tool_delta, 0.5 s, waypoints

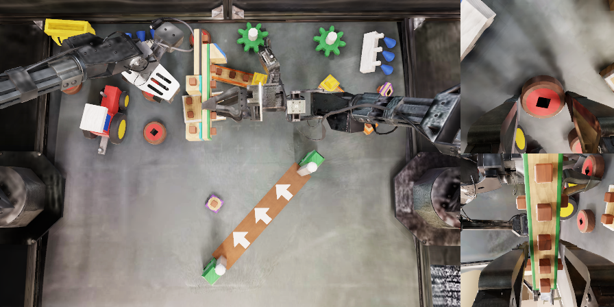R -46 737 184, -100 9 -1, 9 100 -2, 31. L -184 845 255, 1 100 1, 83 0 -56, 51. Camera 861, 0 99 12, 100 1 0

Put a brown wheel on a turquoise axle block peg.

R498497500501499499469 L497518429499502510460
